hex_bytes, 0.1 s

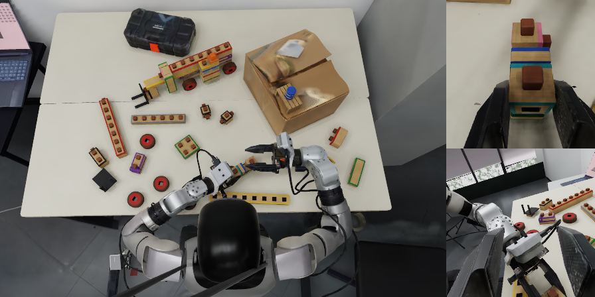R 63 818 249, -100 -1 0, -1 27 96, 45. L 26 987 250, 75 48 46, 52 0 -85, 31. Camera 1034, -1 95 32, 100 1 0

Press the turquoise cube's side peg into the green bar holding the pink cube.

8008008008008008006FD8187F67F18187B4805FFF
